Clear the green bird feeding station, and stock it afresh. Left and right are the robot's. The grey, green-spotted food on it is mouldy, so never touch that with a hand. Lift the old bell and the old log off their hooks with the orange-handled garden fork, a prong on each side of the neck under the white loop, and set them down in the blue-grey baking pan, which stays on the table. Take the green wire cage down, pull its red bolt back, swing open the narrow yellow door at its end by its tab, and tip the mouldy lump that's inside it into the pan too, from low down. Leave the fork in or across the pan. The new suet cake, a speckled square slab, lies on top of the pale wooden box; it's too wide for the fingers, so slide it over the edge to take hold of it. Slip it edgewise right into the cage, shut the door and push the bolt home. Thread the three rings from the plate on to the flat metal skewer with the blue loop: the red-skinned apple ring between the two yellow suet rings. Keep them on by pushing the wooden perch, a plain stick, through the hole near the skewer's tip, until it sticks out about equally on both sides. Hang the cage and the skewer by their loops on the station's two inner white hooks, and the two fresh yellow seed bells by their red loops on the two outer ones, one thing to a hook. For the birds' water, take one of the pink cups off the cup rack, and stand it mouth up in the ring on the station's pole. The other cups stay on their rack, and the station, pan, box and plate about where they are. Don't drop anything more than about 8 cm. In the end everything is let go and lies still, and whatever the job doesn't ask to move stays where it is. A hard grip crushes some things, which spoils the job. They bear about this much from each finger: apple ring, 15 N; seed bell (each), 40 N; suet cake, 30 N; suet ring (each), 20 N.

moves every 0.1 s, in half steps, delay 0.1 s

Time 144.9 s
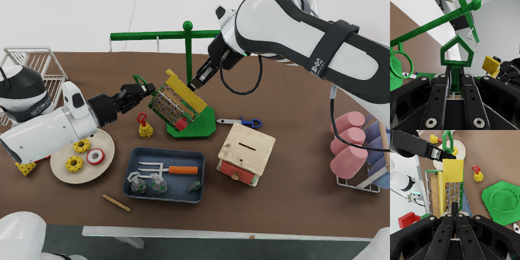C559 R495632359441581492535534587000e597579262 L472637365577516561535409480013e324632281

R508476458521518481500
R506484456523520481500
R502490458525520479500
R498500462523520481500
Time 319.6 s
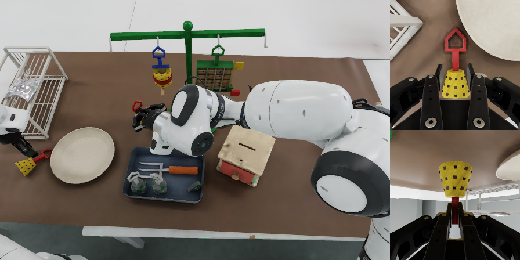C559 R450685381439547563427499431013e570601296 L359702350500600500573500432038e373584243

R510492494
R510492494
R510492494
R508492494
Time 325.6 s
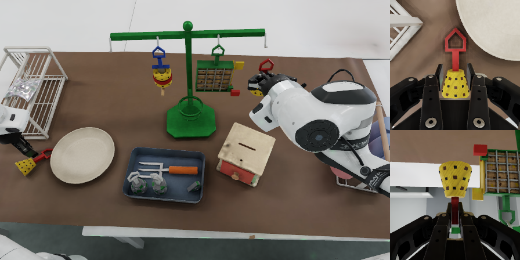C559 R552643384497548588400499497013e605579235 L359702350500600500573500432038e373584243

R507480532
R500480536
R496484538
R494488540
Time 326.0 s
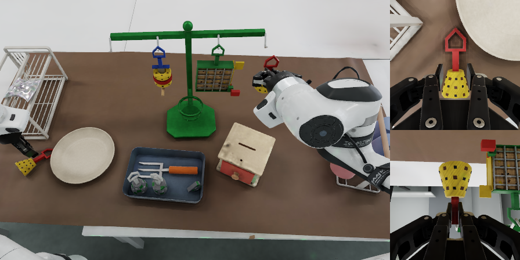C559 R555641386499547588400499499013e605579235 L359702350500600500573500432038e373584243

R492492542500494496490
R490492542500494496490
R490492540502494496490
R490492535502494496490
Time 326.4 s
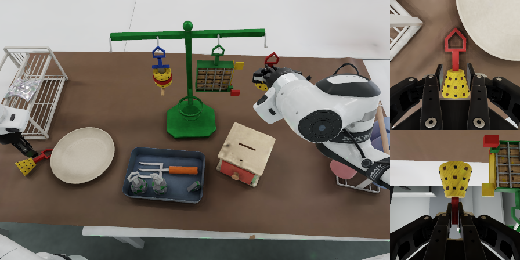C559 R555641388499547588400499500013e604579237 L359702350500600500573500432038e373584243

R489492531502494496490
R489490525502492496490
R491490522502492496490
R491490522502492496490
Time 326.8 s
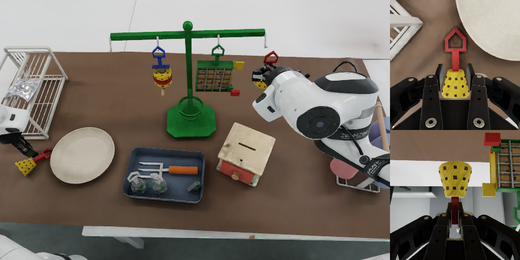C559 R555641390499547588400499500012e604578239 L359702350500600500573500432038e373584243

R491490522502492496490
R491492520502492496490
R493496514500494498490
R494498508
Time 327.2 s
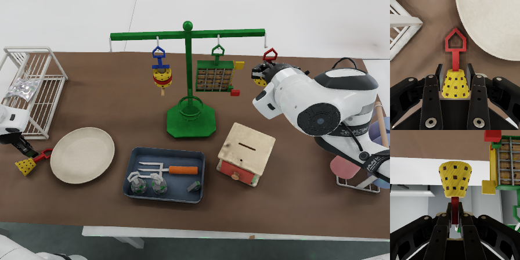C559 R554640392498547588400500498012e603578241 L359702350500600500573500432038e373584243

hold
hold
R500498496
R502498494
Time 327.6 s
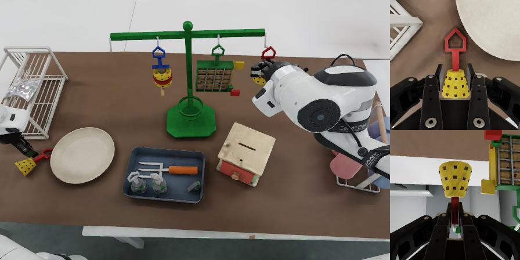C559 R554640393497547588400501496012e603578242 L359702350500600500573500432038e373584243

R502498494
R502500494
R502500494
R502500494
R502500494
R502500494
R502500500
R502500504
R501500514502502500490
R499500524
R500500534
R498500544
R498506550502504500490
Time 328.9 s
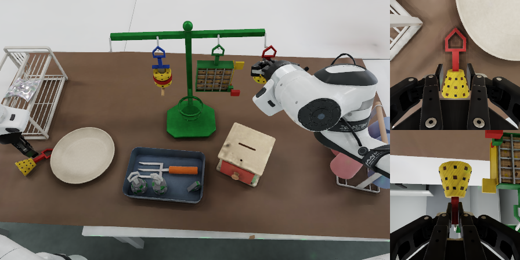C559 R554640394497547588400500497012e603578243 L359702350500600500573500432038e373584243

R496510552
R496514550
R496514546
R496514542
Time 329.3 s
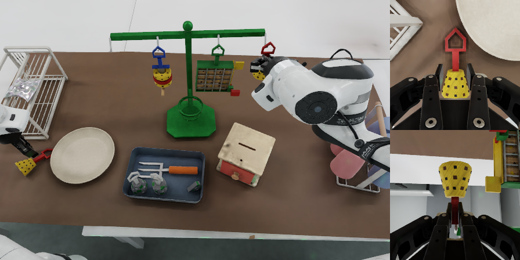C559 R554640398498547588400501497012e602578247 L359702350500600500573500432038e373584243

R496514540
R496512534
R497510530
R497506526
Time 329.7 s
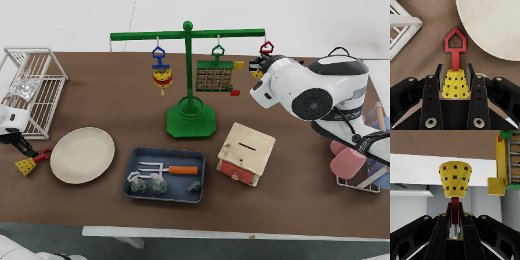C559 R554642401498547588400501497012e601578250 L359702350500600500573500432038e373584243

R497504522
R499506520
R499508520
R499512518
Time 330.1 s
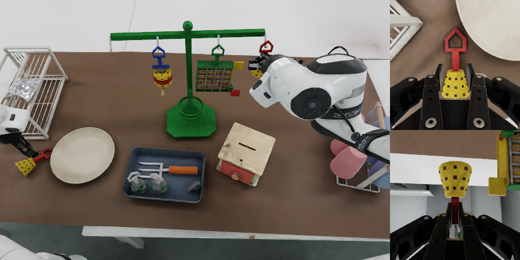C559 R554642402498547588400501497012e601578251 L359702350500600500573500432038e373584243

R497514514
R497516512
R497516512
R496514510
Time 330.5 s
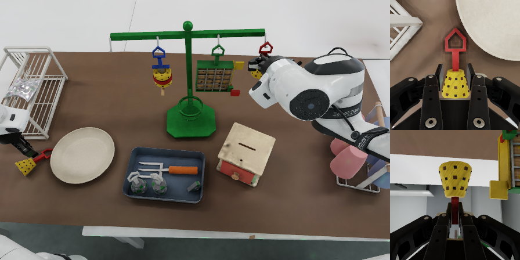C559 R554644402498547588400501497012e601578252 L359702350500600500573500432038e373584243

R496512510
R496510510
R498510510
R498510510
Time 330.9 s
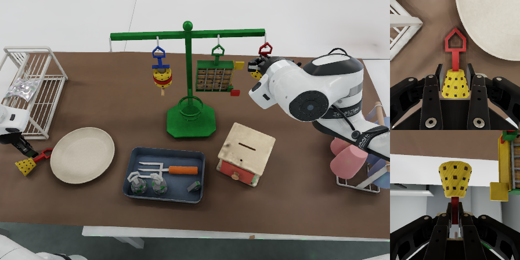C559 R554645402498546589400501497012e601578253 L359702350500600500573500432038e373584243

R498510510
R498510510
R498510508
R498508506
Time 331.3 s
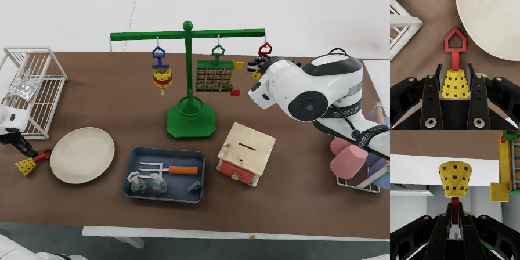C559 R554645403498546589400500497012e600578254 L359702350500600500573500432038e373584243

R498504504
hold
hold
hold
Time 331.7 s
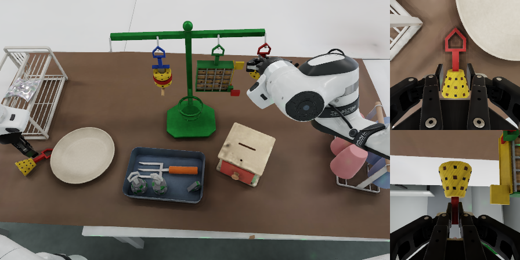C559 R553646404498546589400500498012e600578255 L359702350500600500573500432038e373584243

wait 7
L500510500
L500518500
L500534500
L500546502
L500552502
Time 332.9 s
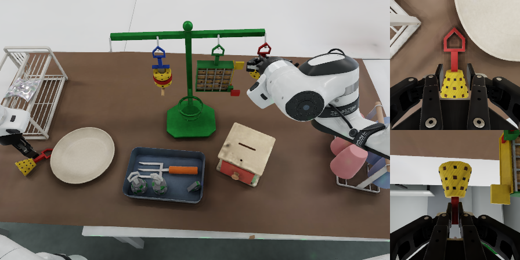C559 R553646404499546589400500498012e600578255 L359703350501600500574500432038e373584243

L498542506
L496538508
L497534512
L497534512
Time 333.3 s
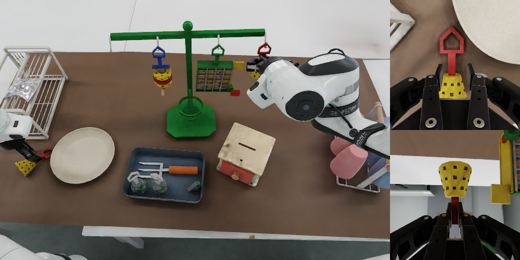C559 R553646404499546589400500498012e600578255 L360708349501600501574500433038e373584245

L496536510
L496534510
L498532510
L498532510
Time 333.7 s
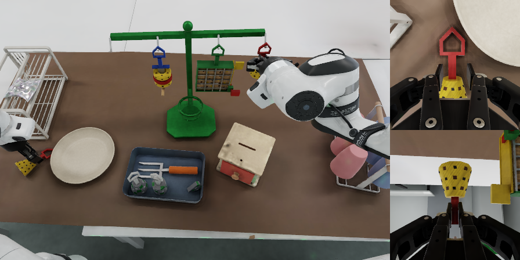C559 R553646404499546589400500498013e600578255 L359711349501600501574500432038e373583247

L498526510
L498520510
L499516512
L499514512
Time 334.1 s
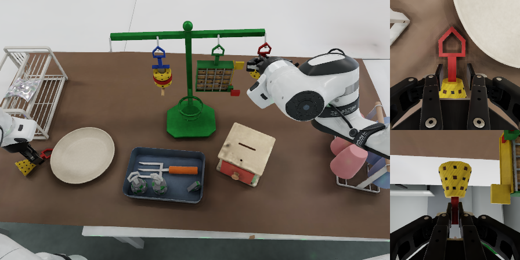C559 R553646404499546589400500498013e600578255 L359712349500600501574500432038e374583249

L499514512
L499514512
L498512510
L496508508
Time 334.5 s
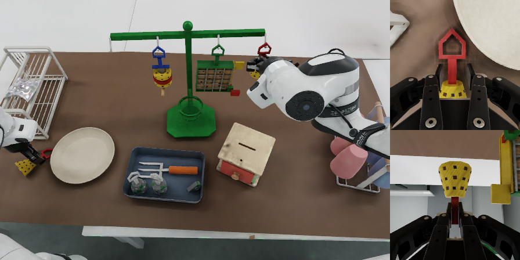C559 R553646404499546589400500498013e600578255 L360714349501600501574500432038e374583251

L494502506
L494498506
L494494504
L498494502
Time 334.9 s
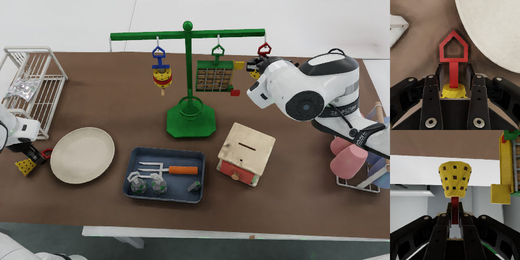C559 R553646404499546589400500498013e600578255 L359715350499600500573500432038e375582254

L500496498
L502498496
L502498496
L504498496
L504498496
L504498496
L504498496
L504498498
L504496498
L504496498
L504496500
L502496500
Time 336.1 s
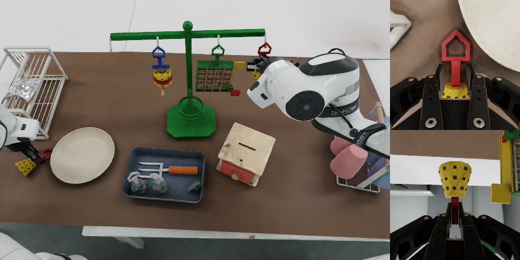C559 R554646404499546589400500498013e600578255 L359715350499600500574500432038e375582254

hold
hold
R500500498500500500524 L500502498
R500500498500500500524 L500504498
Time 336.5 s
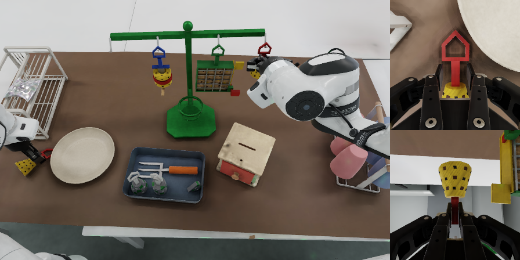C559 R554646404499546589400501498013e600578255 L359714350500600500574500432038e375582253

R500502498500500500524 L500506498
R500502498500500500514 L500508498
L500510498
L500512498
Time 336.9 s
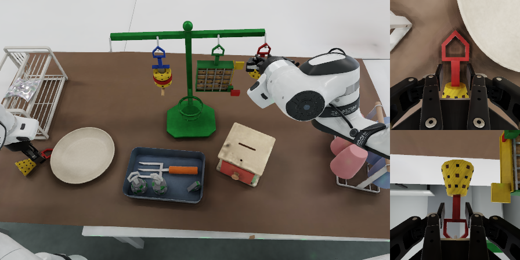C559 R554645404499546589400501498036e600578255 L359714350500600500574500432038e375582253

L500512498500500500462
L500512498500500500462
L500510498500500500463
L500510500500500500479
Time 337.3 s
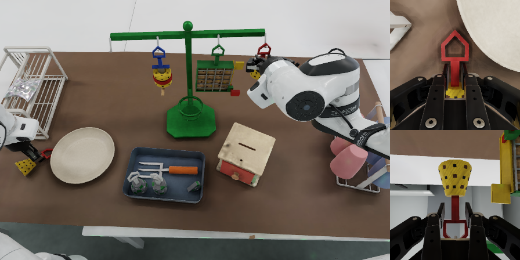C559 R554646404499546589400501498036e600578254 L359714350500600500573500432016e375582253

L500510500500500500488
L500510500500500500488
L500510500500500500488
L500510500
L500510500
L500510500
L500510500
R500496492 L500510500
R499492486 L500510500
R500482464 L500510500
R500474446 L500510500
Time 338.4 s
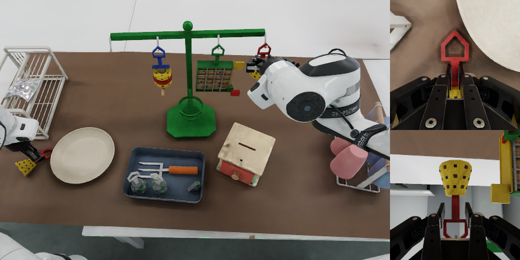C559 R554645403499546589400501498036e600578253 L359714350500600500573500432012e375582253

R511470423496504502540 L500510500
R522472409490510504540 L500510500
R544486406482520507540 L500504500
R562502407478530509529 L500496500
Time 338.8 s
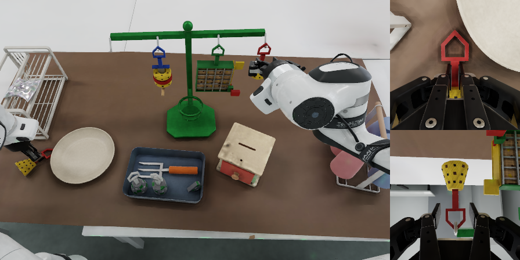C559 R554641394499547588400499500056e603578244 L359714350500600500573500432012e375582253

R555510429480524507516 L500496500
R559520435478526511500 L500474500
R567526441473530513500 L500454500
R556526453476526511500 L498450500
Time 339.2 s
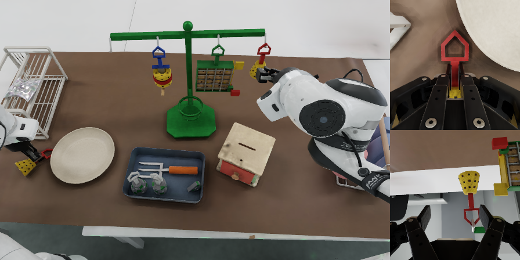C559 R563641384510555583401495514078e607580232 L360714350500600500573499432012e375583252

R556526449475526513500 L494430502
R560528443473528515500 L490418502
R550524452475524513500 L488428501
R554522448473524515500 L486434501502496506490
